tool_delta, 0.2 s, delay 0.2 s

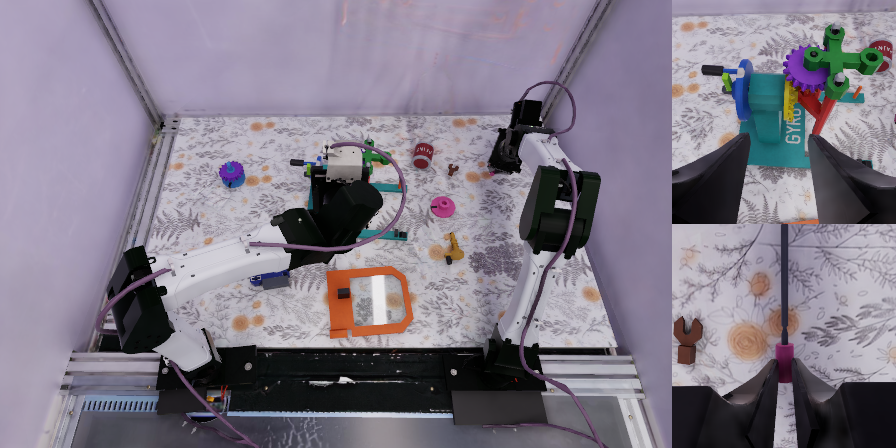R 411 903 710, 11 84 54, 93 11 -35, 12. L -2 689 504, 1 26 96, 100 1 -2, 43. Camera 965, -1 86 51, 100 1 0

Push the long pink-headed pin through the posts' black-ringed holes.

R479452450505503499488 L460471540496493501484
